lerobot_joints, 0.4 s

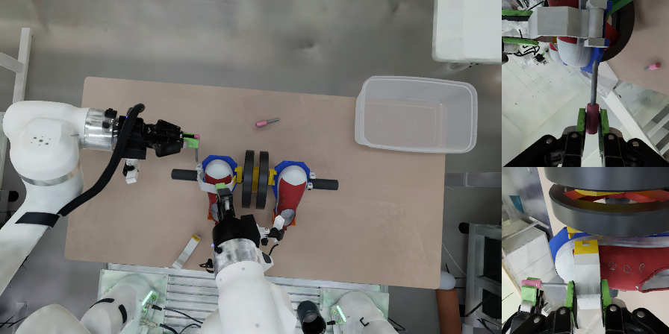R joints -31 -34 84 -133 32 165 120, 411 82 194, 63 29 -72, -75 -1 -66, 26. L joints -40 2 38 -124 -74 104 -106, 531 158 207, 3 -92 -39, 61 33 -72, 12. Camera 448 11 819, 5 0 -100, 8 -100 0
{"right_j1.pos": -31.4, "right_j2.pos": -33.8, "right_j3.pos": 83.7, "right_j4.pos": -132.9, "right_j5.pos": 32.0, "right_j6.pos": 165.0, "right_j7.pos": 120.4, "right_grip.pos": 31, "left_j1.pos": -39.8, "left_j2.pos": 2.1, "left_j3.pos": 37.9, "left_j4.pos": -123.7, "left_j5.pos": -74.3, "left_j6.pos": 103.8, "left_j7.pos": -106.4, "left_grip.pos": 15}

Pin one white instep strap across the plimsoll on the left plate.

{"right_j1.pos": -31.5, "right_j2.pos": -33.8, "right_j3.pos": 83.8, "right_j4.pos": -132.9, "right_j5.pos": 31.9, "right_j6.pos": 165.1, "right_j7.pos": 120.4, "right_grip.pos": 0, "left_j1.pos": -40.3, "left_j2.pos": -1.6, "left_j3.pos": 37.3, "left_j4.pos": -129.8, "left_j5.pos": -79.2, "left_j6.pos": 108.5, "left_j7.pos": -101.9, "left_grip.pos": 0}
